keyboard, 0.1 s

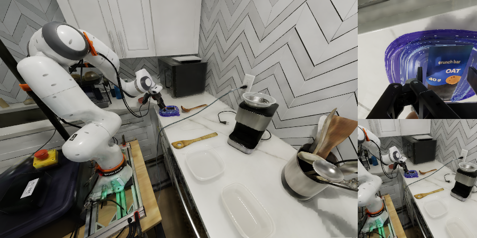R -129 479 835, 40 92 5, -12 -1 99, 62. Camera 508, -1 58 82, 100 2 0

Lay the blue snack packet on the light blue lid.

> r4 x1
